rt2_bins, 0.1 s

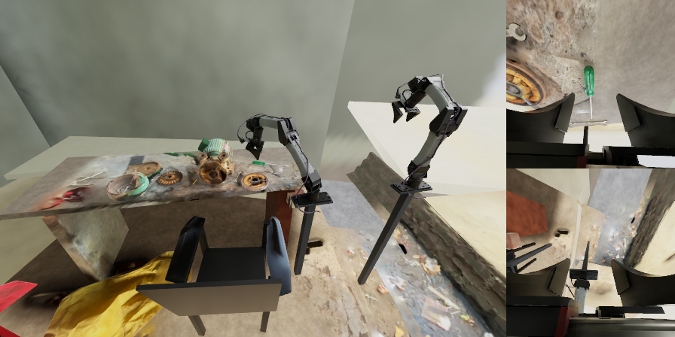R 280 -347 314, 48 3 -88, 4 -100 -1, 87. L 430 522 69, 8 18 -98, 92 -38 1, 87. Camera -780 768 769, 82 -14 -55, -17 -99 0

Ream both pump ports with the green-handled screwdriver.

0 128 128 128 128 128 128 0 128 128 128 128 128 128 0
